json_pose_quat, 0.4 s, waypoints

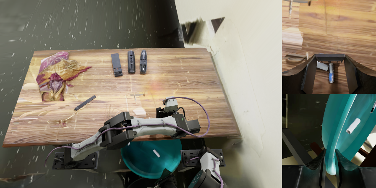R -53 -137 -107, 57 33 -75, 68 31 66, 16. L 214 -122 65, 85 17 -50, 18 -98 -4, 51. Camera -124 14 876, 49 -3 -87, -2 -100 2
{"right": {"position": [-0.053, -0.137, -0.107], "rotation": [0.166, 0.497, 0.793, 0.310], "gripper": 0.016}, "left": {"position": [0.214, -0.122, 0.065], "rotation": [0.061, -0.865, -0.067, -0.494], "gripper": 0.051}}

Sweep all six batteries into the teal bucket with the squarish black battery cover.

{"right": {"rotation": [0.167, 0.497, 0.793, 0.310], "gripper": 0.000}, "left": {"position": [0.132, -0.124, 0.066], "rotation": [0.014, -0.885, -0.005, -0.465], "gripper": 0.011}}
